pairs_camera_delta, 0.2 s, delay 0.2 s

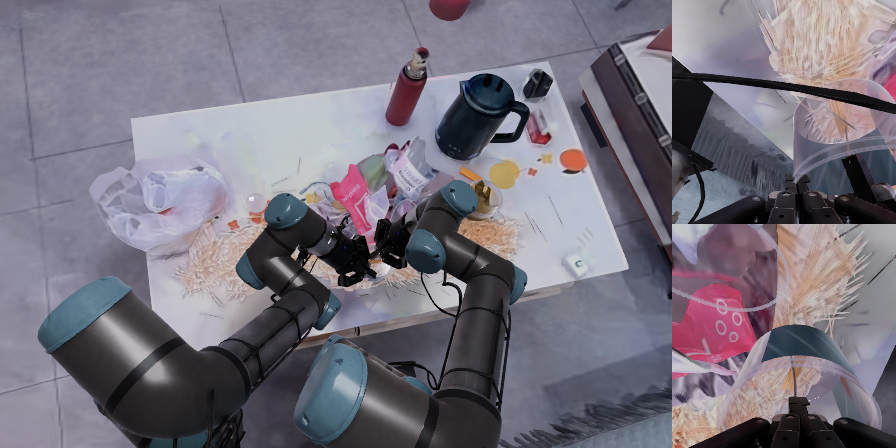R 96 75 1156, -47 41 78, 34 90 -27, 1. L 81 118 1121, 61 47 64, 33 -88 33, 4. Camera 1236, 9 -32 -94

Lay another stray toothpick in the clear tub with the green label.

R: position x=-2 y=+3 z=+4 rotation rx=-0.1 ry=-0.1 rz=+0.0 grip=-1 | L: position x=+0 y=+0 z=+0 rotation rx=+0.0 ry=-0.1 rz=+0.0 grip=-4
